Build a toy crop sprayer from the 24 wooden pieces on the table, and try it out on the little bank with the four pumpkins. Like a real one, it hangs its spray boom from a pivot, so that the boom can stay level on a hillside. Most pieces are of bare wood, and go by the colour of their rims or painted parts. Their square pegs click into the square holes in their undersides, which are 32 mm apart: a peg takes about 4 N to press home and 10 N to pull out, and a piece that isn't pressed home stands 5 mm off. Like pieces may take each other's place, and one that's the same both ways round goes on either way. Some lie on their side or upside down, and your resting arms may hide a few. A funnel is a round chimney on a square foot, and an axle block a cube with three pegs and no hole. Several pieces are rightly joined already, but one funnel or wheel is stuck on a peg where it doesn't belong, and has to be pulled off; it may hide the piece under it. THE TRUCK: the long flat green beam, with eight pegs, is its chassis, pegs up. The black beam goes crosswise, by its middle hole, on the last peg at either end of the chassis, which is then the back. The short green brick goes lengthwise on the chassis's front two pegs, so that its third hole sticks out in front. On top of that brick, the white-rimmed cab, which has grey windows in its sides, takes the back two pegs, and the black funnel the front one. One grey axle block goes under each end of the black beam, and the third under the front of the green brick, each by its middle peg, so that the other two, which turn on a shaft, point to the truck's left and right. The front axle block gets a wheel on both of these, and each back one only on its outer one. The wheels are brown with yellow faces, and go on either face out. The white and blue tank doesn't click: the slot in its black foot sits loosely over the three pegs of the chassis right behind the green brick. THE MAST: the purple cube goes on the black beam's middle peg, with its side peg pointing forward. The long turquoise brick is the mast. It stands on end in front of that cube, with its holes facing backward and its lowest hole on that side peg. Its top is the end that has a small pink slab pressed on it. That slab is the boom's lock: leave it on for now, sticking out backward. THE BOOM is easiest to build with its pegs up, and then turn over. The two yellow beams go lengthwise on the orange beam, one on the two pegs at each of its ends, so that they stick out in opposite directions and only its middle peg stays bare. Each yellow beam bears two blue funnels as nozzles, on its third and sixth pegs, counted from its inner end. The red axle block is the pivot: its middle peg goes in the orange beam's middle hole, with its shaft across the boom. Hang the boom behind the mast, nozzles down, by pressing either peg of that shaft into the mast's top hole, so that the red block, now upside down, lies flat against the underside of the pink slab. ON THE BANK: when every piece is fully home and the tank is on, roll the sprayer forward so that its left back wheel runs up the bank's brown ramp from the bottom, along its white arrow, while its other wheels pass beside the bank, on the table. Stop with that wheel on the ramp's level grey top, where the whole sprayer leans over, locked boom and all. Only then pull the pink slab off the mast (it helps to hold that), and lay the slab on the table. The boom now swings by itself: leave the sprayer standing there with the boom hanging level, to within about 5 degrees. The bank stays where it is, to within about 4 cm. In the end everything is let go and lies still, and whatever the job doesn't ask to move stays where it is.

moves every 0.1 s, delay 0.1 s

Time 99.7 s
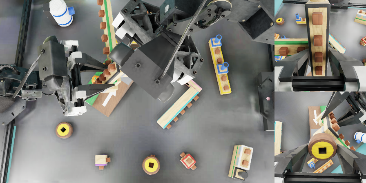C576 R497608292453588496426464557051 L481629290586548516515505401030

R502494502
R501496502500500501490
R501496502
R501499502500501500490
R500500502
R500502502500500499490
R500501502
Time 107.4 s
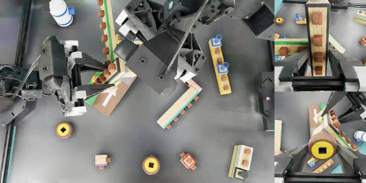C576 R498608293452588496427463558051 L481629290586548516515505401030

R498500497
R498498497
R498499497
R499498498
R499498499
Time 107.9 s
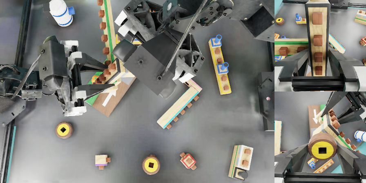C576 R497609293452588496427463558051 L481629290586548516515505401030

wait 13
R500500500
hold
R500500500
hold
R499502500
R499503500500500499490
R499503500
R498505500
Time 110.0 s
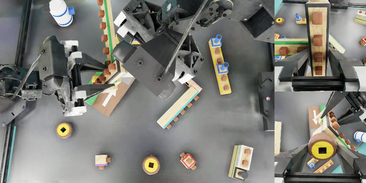C576 R497608293452588495427463558051 L481629290586548516515505401030

R498505500500500498490
R498506501
R499505500
R499503501
R500502501
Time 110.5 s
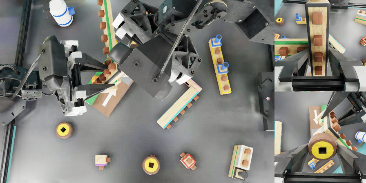C576 R496610293453588495427464558051 L481629290586548516515505401030

R500502500
R500502500
R500502501
R500502500
R500502500
R500502500
R500502500
hold
R500502499
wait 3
R499503500
R498504500
R498506501 L500498501501500499490
R498507500 L501495500
R499508500 L501494500501501498490
R499509499499499499490 L502491499
R499511498 L502490499500501497490
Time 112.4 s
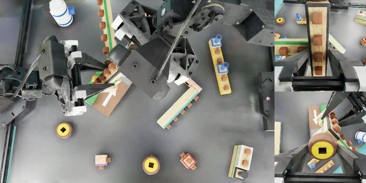C576 R496611293453588496427464558051 L481629290586548516516505401031

R498512499 L503487499500501496490
R498513499498498495490 L503485498500501496490
R498516499497498492490 L503483499500501495490
R497515499498498497490 L503484499500501495490
R498515498499499502490 L504483499501501495490
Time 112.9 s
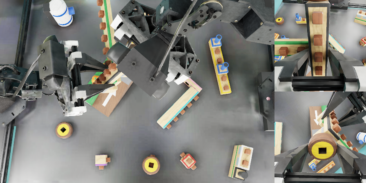C576 R496611293454589494426466558051 L481629290586548516516504401031

R497515498502501500490 L503484499502502496490
R497515498505502495490 L503484500502502496490
R498515499502500494490 L503484499501502496490
R497515498498498495490 L503484499501501496490
R497515500498498496490 L503484500501501496490
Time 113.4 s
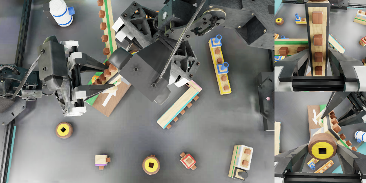C576 R496611292453588497428463558051 L481629290586548515515505401031

R497516500498498496490 L503483500501501495490
R497515500499499496490 L503482500501501495490
R497515499499499496490 L503483500501501496490
R498515498499499496490 L503483500501501496490
R498515499500499496490 L503484500501501496490
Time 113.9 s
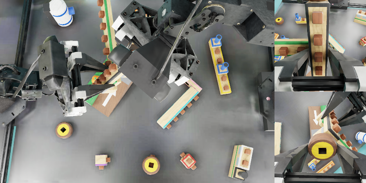C576 R496611292453588495427464558051 L481629290586548515515504401031

R497514499500499497490 L504483500501501495490
R498515499500499496490 L504483500501501495490
R497514499499499497490 L504483499501501495490
R497514498499499497490 L503482500502501495490
R497514498499499497490 L503483500502502496490
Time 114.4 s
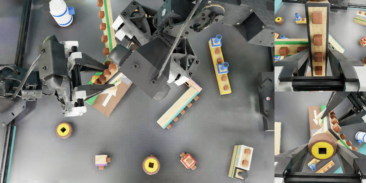C576 R496611293453588495427464558051 L481629290586548515516503401031

R499507499500499498490 L501492500501501498490
R500501500500500499490 L499500501499499500490
R502496501500500501490
R504492499 L500497501
R505490499500500502490 L500497501
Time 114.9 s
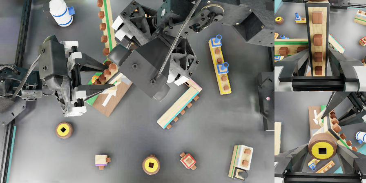C576 R496611293453588495427464558051 L481629290586548515516503401030

R506485499500500503490 L500497500
R506486499500500503490 L500497500
R506486500500500503490 L500497500
R505487500500500503490 L500498500
R506487500
R506488500
R505488500
R505489499 L499502501
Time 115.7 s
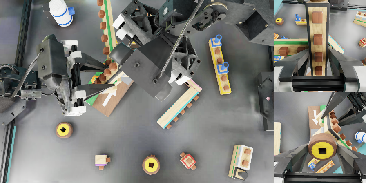C576 R496610293452588496428463558051 L481628290587548515516503401030

R504490500 L499502501
R504490499 L500502501
R503492499 L500504499
R503493500 L500504500
R503492500 L499504500
R503493499 L500504501
R503493500 L499505501
R503492500 L499505500
R503492499 L499505500
R501496500 L499503501
R500502501500500499490 L499499501500500500490
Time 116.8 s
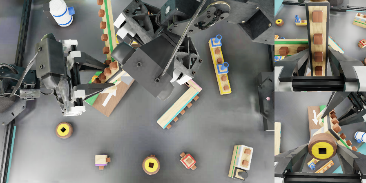C576 R497610293452587496428463558051 L481627290587547515516503401030

R500501501500500499514
R500500500500500500511
R500501501500500500509
hold
R498502501
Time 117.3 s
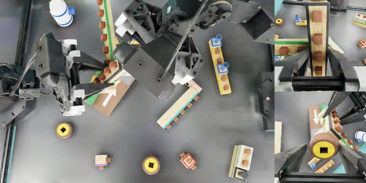C576 R497609293452588496427463558060 L481627290587547515516502401030

R498502500
R498501501
R500500501
R501498501
R506491502
R511483504500501499500
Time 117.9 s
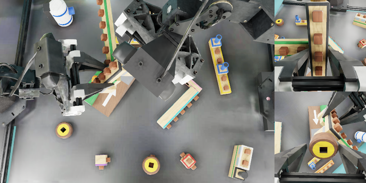C576 R497609292452588495427464558060 L481627290587547515516503401030

R512491519500504497500
R512504534500508494500
R510525552502508492500 L497505503501499502490
R509540562504506490500 L495508505502498504490
R509549568507498490500 L480525509504497515490
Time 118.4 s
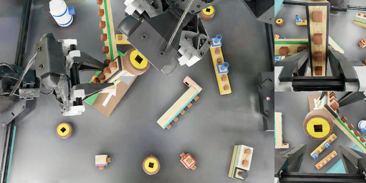C576 R502611304458591499429468563060 L480627290586548516516504401030

R510551570510491490500 L466540514506496525490
R515551569512486490500 L451552507504499534490
R519550568512485491500 L443556499501503538490
R525552566511484490500 L437553484496510539490
R529551564510484489500 L434548474492514539490
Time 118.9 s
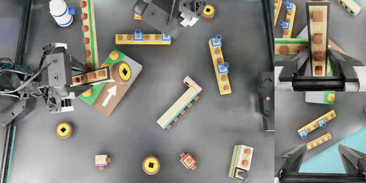C576 R508631333469595509415469543060 L462645294559578521507520402030

R535550561509483489500 L438537466488517534490
R540551558507482488500 L443528463485518530490
R546551553505484488500 L460517472488513520490
R551551549503486488500 L476509481491507512490
R558551540498496488500 L488505490495502506490
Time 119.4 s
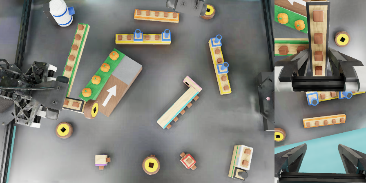C576 R525651359481597514403479514060 L439657283523597498476504403030

R562550532494504488500 L495503495498500503490
R565551521490510489500 L497502497
R565552514489512489500 L498502497
R551550508491510492500 L498502498
R535548503493507494500 L498502497
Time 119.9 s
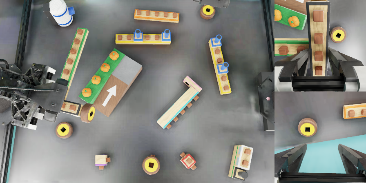C576 R550671371495600506403494524060 L437658282520598496475501403030

R519535498495502496500 L499502497
R509524496497500497500 L499502498
R505512497 L499502499
R505508498 L499502499
R505506497
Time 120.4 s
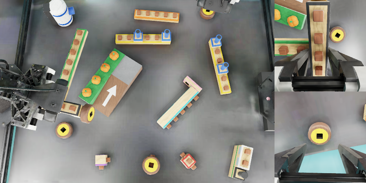C576 R556681371498600502404498528060 L437658281519598496475501403030

R505506497
R505506497498499498500
R504505498
R503502499
R502501500
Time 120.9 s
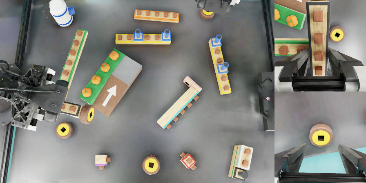C576 R557682371499600501404499528060 L437658281519598496475500403030

hold
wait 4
R500503500
R500504500
R501513500
R500521501
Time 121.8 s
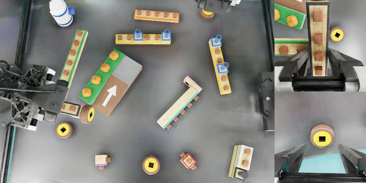C576 R557684371500600501404500528060 L437658281519598496475500403030

R500524501
R500523500
R500515499
R500509499
R501503500
